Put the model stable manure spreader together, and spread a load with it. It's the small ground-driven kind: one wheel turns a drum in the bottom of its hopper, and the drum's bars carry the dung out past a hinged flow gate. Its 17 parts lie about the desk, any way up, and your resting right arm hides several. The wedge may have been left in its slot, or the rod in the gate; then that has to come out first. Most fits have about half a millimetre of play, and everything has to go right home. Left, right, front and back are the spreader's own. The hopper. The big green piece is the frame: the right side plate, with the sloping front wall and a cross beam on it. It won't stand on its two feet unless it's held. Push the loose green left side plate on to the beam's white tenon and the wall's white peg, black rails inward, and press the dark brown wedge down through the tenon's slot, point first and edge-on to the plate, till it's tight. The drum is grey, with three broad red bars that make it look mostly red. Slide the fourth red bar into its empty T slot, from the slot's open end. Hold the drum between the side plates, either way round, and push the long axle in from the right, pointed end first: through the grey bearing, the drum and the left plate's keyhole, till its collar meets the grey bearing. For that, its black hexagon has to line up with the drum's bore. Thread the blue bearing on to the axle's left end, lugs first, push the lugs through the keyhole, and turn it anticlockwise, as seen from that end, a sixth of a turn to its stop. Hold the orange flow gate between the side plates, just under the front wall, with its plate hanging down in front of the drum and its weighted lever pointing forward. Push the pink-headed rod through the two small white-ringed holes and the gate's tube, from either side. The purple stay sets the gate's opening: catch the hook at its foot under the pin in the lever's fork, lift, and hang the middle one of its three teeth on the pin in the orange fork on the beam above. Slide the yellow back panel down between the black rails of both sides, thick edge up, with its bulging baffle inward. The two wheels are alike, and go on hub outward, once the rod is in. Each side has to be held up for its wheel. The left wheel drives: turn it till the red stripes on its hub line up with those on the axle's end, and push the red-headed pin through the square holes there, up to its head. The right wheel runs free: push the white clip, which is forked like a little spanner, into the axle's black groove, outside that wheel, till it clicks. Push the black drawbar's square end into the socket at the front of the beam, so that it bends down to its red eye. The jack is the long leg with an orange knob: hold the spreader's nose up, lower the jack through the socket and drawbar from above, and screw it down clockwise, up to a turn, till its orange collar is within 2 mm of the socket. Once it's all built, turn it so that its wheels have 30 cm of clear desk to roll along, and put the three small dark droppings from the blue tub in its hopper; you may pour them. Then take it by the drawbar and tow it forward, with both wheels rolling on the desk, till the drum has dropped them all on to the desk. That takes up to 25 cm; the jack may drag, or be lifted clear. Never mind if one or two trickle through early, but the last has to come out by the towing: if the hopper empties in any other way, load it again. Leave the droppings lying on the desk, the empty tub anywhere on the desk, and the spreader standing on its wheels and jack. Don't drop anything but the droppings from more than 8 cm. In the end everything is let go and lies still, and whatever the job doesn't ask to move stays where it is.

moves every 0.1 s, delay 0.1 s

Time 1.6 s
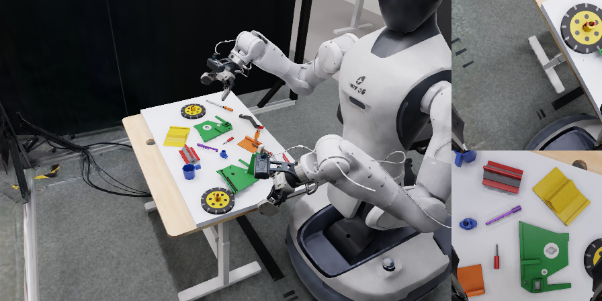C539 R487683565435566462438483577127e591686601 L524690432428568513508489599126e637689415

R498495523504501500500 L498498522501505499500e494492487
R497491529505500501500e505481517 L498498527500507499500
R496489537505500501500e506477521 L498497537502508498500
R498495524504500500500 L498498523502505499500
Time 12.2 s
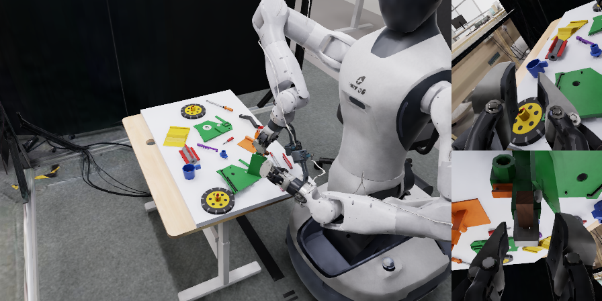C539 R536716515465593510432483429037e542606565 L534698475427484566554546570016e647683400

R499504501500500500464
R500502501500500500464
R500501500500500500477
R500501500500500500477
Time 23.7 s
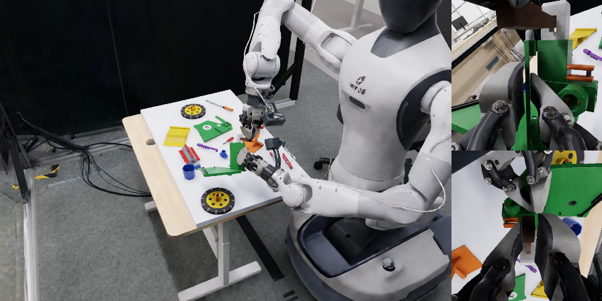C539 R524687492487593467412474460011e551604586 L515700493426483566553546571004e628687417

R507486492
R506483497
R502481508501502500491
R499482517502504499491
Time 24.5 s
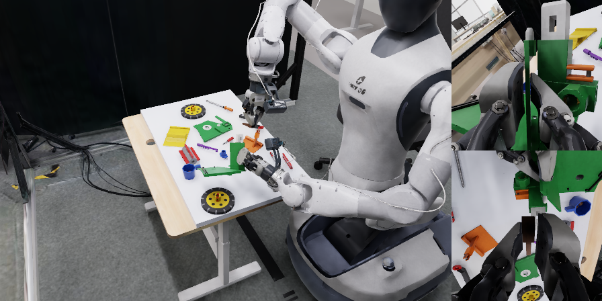C539 R526677501487596474408479467011e556601590 L515700493426483566553546571004e628687417

R495513529505507498491
R494516533505509497491
R494518531505509497491
R494520531505508498491
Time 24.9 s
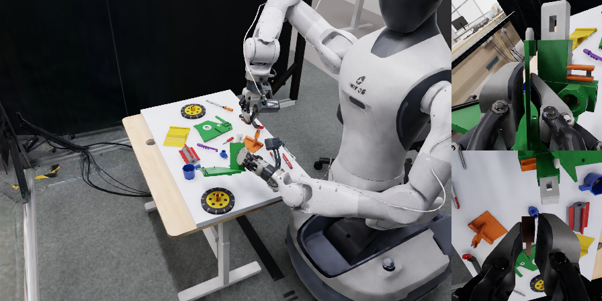C539 R524682512488598482405483475011e558604594 L515700493426483566553546571004e628687417

R495521531505508498491
R498514519503506498491
R497515519503505498491
R495519525504506498491
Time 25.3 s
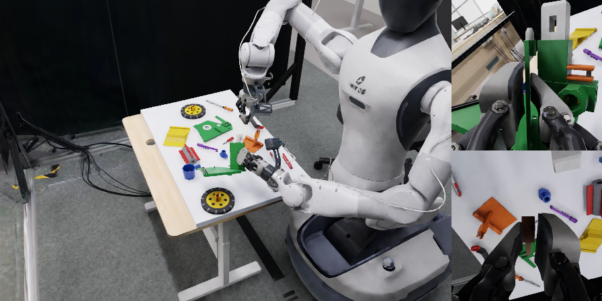C539 R522689522488599489402487483011e559608598 L515700493426483566553546571004e628687417

R496524531505508497491
R498515519503506498491
R498516519503506498491
R496520525505507498491
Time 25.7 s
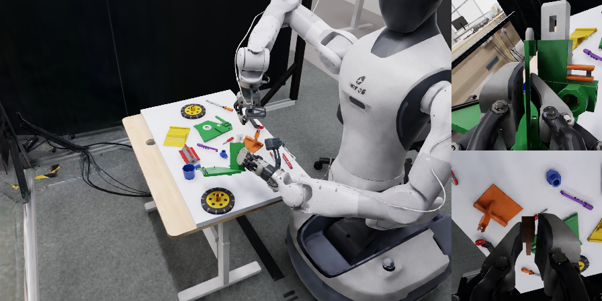C539 R520696531490599495401489491011e560611601 L515700493426483566553546571004e628687417

R496525529505507497491e501504503
R496525528505507498491
R495524529505508498491
R496523527504508497491
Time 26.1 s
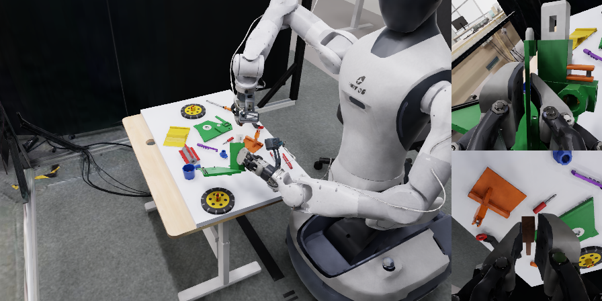C539 R519704541492600502400492500011e560613602 L515700493426483566553546571004e628687417

R497524528505508497491
R497525529505507498491
R497526530505507498491
R497526529505508497491e496504498
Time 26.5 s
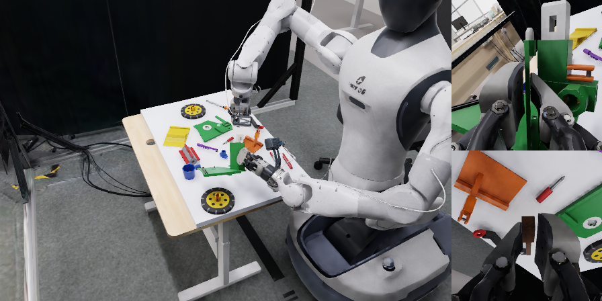C539 R517714552495599510401494509011e560617603 L515700493426483566553546571004e628687417

R496526529505508497491e495503496
R496525530505508497491
R499516519503505498491
R498516519504505499491
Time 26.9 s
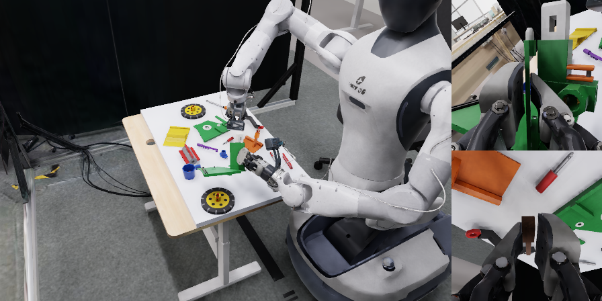C539 R515723563500599516402497519011e558619602 L515700493426483566553546571004e628687417

R496521524504506499491
R497523527505506498491
R499523522504506498491
R499521517503505498491
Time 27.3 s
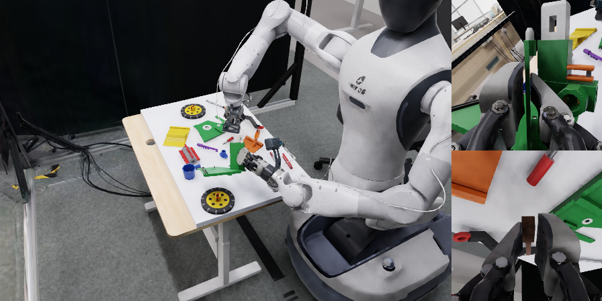C539 R514731572504598522404497528011e556621601 L515700493426483566553546571004e628687417

R499518513502503498491
R498514510502502499491
R499510507
R500509503
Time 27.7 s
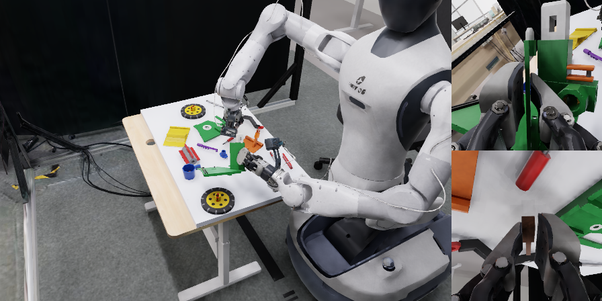C539 R514737576506597524405498531011e553623599 L515700493426483566553546571004e628687417

R500509501
R500508501
R499507501
R499507501
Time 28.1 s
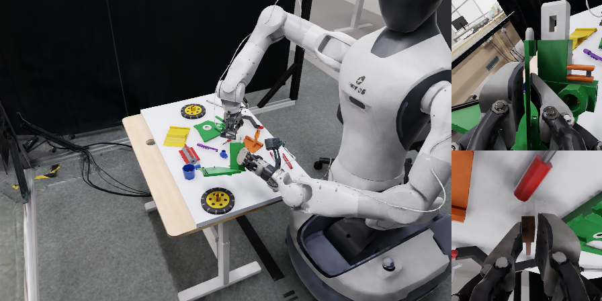C539 R514740577506597524405499531011e552624598 L515700493426483566553546571004e628687417

R500507501
R500506500
R500503500500501500514
R499501500500501500512
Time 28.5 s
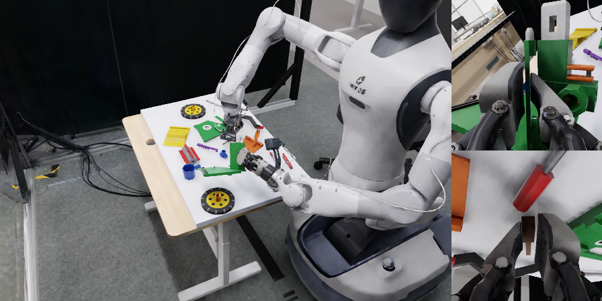C539 R514742577506597524405498531011e551625596 L515700493426483566553546571004e628687417

R500501501500500500508
hold
hold
hold
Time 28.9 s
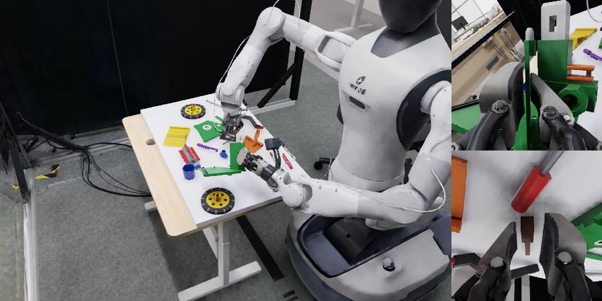C539 R513742577506597524405498531021e551624597 L515700493426483566553546571004e628687417

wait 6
R499485497 L505501500494503497498
R497470494 L511501499487506494498
R495475493 L509497499490505497498
R492487498498492501500 L510496500490505497498
R491493504497485499500 L514501500485507493498
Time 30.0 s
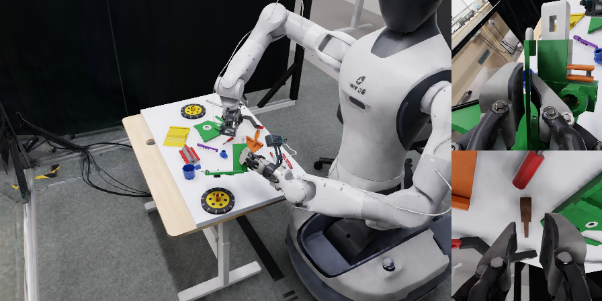C539 R512734575505597524404498529021e553622599 L518700493430497571560551561004e629684410

R489495505496484499500 L516498498483508493498
R487497506496484500500 L515496499484508494498
R488498507496484500500 L515498499484508494498
R488498507496484500500 L515498498484507493498
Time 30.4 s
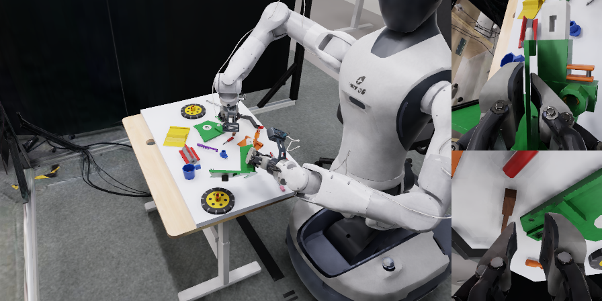C539 R508733577501598519400501504021e556622601 L524702492439522576572556541004e628678402

R488498507496484500500 L515498498484507493498
R488499506496484500500 L515498499484508494498
R488499506496485500500 L514498498484508494498
R487498505495485500500 L514498498483508493498
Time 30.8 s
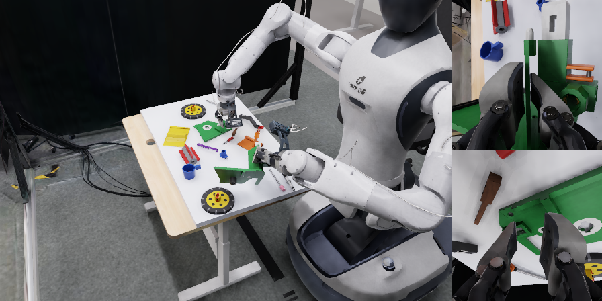C539 R504733580498599514402501478021e559624605 L530702491450547573581555520004e624672398

R487497505495484500500e501497501 L514498498483507493498
R488497505496485500500e498492497 L513497499485507494498
R492497507499491499500 L508498500491505497498
R493498505498492499500 L502499501497502499498e491484494
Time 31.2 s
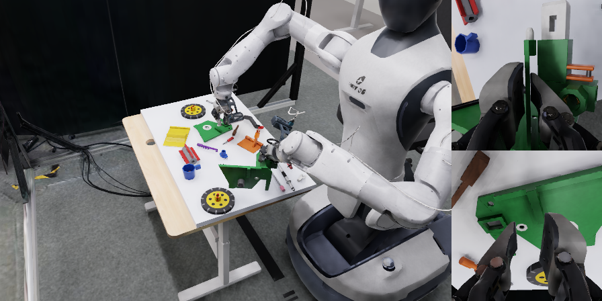C539 R499732582496600507410499457021e560624606 L535702490463566565587549500004e618666397

R492499505498489500500 Le493484493
R492499504498491500500e492484488 L500502497
R495500503499496500500e490480485 L500502497
R494498507501495500500
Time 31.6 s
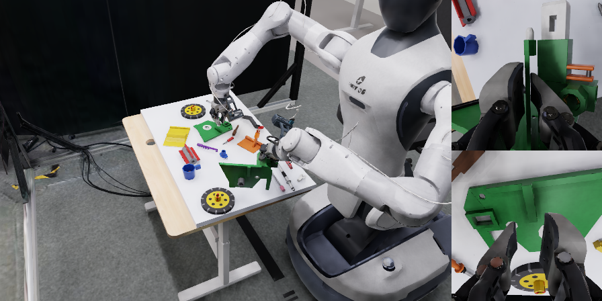C539 R497732583496600502416498446021e558622603 L536702491464567564587549498004e615662395

R495499505499492500500 Le497491496
R493499505498491500500 Le496489495
R494499505498492500500e491486484 L500501498
R495499504500496501500e492487486
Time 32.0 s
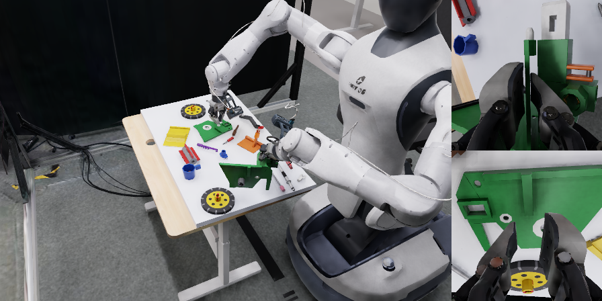C539 R495732584496600499423496437021e556619600 L536702491464567565587549498004e614660394

R499500505
hold
hold
hold
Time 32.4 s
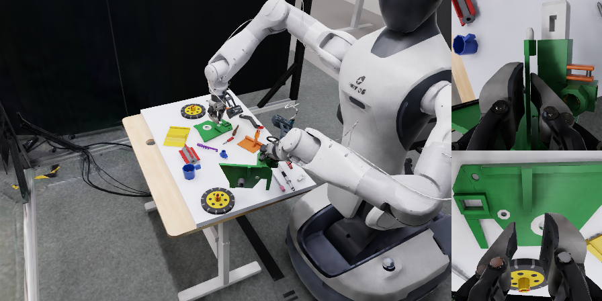C539 R494732585496600500424497435021e554616597 L536702491464567564587549498004e614659394

hold
R499508500
R499515499
R500516499499500499500
R500513499
R499507500e494501492
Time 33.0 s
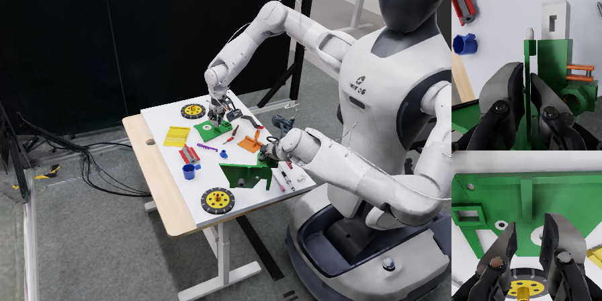C539 R494737585497600499424497435021e552618596 L536702491464567564587548498004e614659394

R499505500e494499492
R499506502
R501508502
R500507500
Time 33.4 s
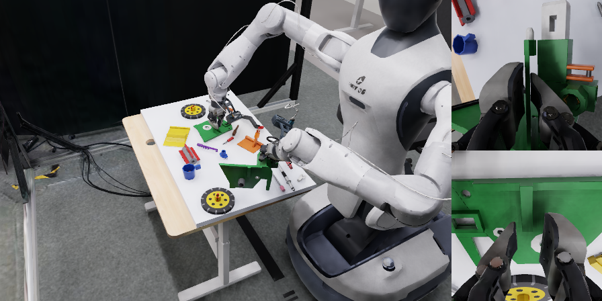C539 R494740585497600499424497435021e550619594 L536702491464567564587548498004e614659394

R498506499
R498506499
R498503499500500500479
R499501500500500500479
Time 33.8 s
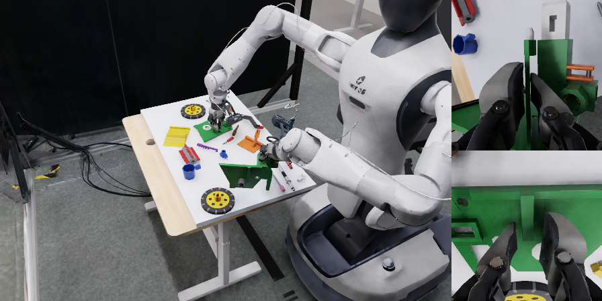C539 R494742585497600499424497435016e549621593 L536702491464567564587548498004e614659394

R500500499500500500490
R500500499500500500492
R500500500500500500492
R500500500500500500491
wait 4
R500485499
R501469498499500500491
R503461486492503499491
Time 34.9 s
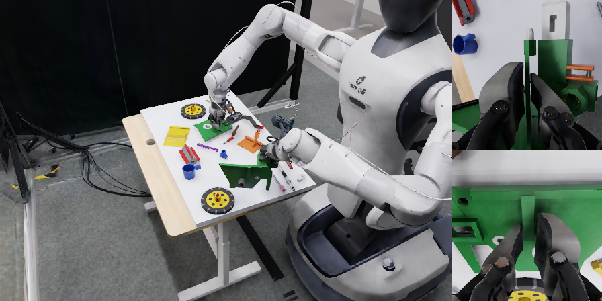C539 R494739585498600500424498435010e551619594 L536702491464567564587548498004e614659394

R508462477487506497491
R511466473484507496491
R512470471483508496491
R513474471484508495491e510487504
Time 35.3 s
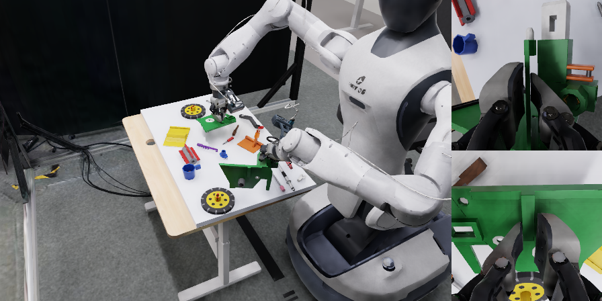C539 R498725576502598481419491443010e557612599 L536702491464567564587548498004e614659394

R513476470484507495491e507487501
R512479473485507495491
R513481472484507495491
R514483471483507495491
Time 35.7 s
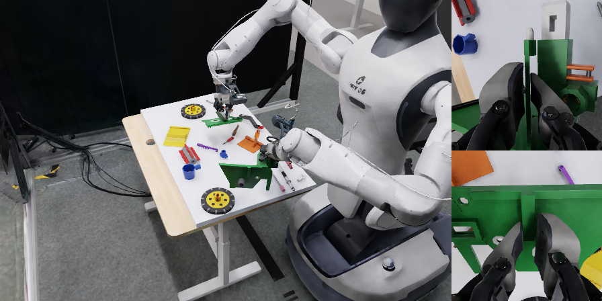C539 R505715562506590456411485456010e561609602 L536702491464567564587548498004e614659394

R514484471483508495491e507497505
R514485471483508494491e505497502
R514487473484507494491
R513488472484507495491
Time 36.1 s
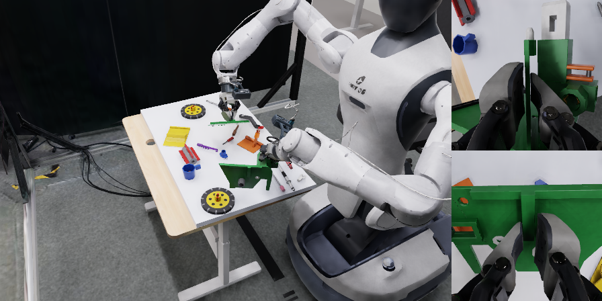C539 R510709551507577437406483469010e564609604 L536702491464567564587548498004e614659394

R514488471484507495491
R514488470483507495491
R515490470483508495491
R515492471483508494491
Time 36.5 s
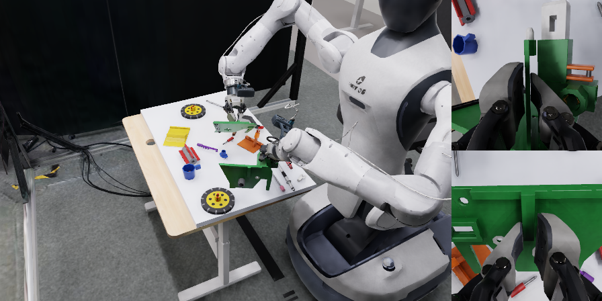C539 R515705539504560420403484484010e567613608 L536702491464567564587548498004e614659394

R515493471483507494491
R514495470483507494491
R515497470483507494491
R514500472484507495491
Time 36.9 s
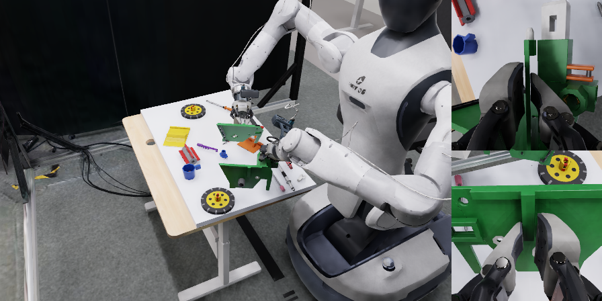C539 R520703526498539408401490498010e569621612 L536702491464567564587548498004e614659394

R513503477486506495491
R510502482489504496491
R506501484492503497491
R503500486494503499491
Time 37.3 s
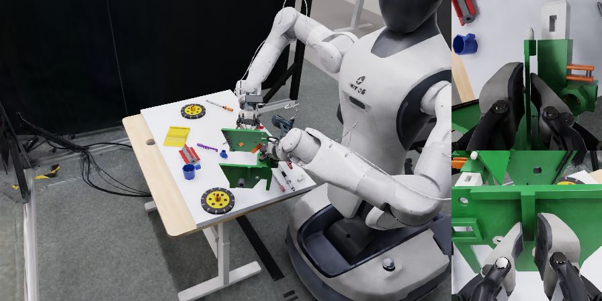C539 R525704518493523403400496506010e571632615 L536702491464567564587548498004e614659394

R502501489496502499491
R502501491497501499491
R501500492497501500491
R501500493497501500491
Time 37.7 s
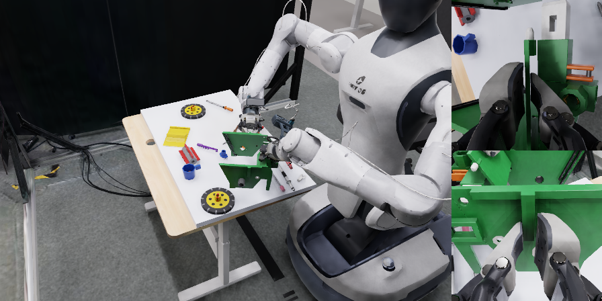C539 R526705514491518402400498509010e573638616 L536702491464567564587548498004e614659394

R501500493497501499491
R501500493497502499491
R500499495
R500498497
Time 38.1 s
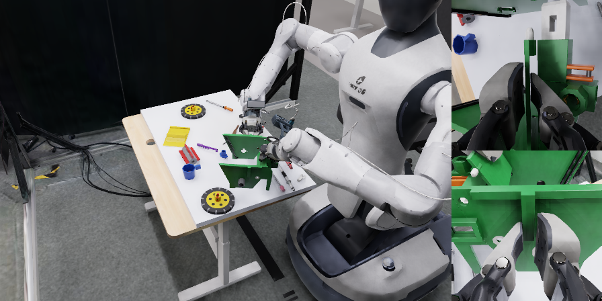C539 R527705511489515402401500511010e575643616 L536702491464567564587548498004e614659394

hold
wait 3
R499498498
R500498495499499500491
R500498496
